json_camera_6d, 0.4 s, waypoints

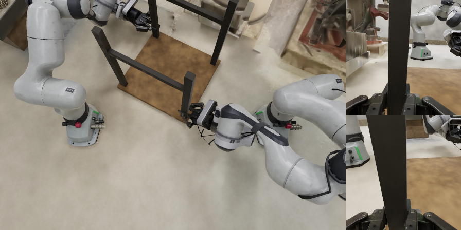R 45 -27 1077, -78 -36 51, 53 -81 24, 27. L -89 -469 1206, 87 49 -9, -49 82 -29, 27. Camera 1127, 0 -28 -96
{"right": {"position": [0.045, -0.027, 1.077], "rotation": [-0.330, -0.457, -0.826, 0.530, -0.814, 0.238], "gripper": 0.027}, "left": {"position": [-0.089, -0.469, 1.206], "rotation": [0.073, -0.296, -0.953, -0.495, 0.819, -0.292], "gripper": 0.027}}

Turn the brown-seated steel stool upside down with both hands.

{"right": {"position": [0.045, -0.027, 1.077], "rotation": [-0.332, -0.457, -0.825, 0.529, -0.814, 0.239], "gripper": 0.007}, "left": {"position": [-0.089, -0.469, 1.206], "rotation": [0.071, -0.297, -0.952, -0.494, 0.819, -0.292], "gripper": 0.007}}
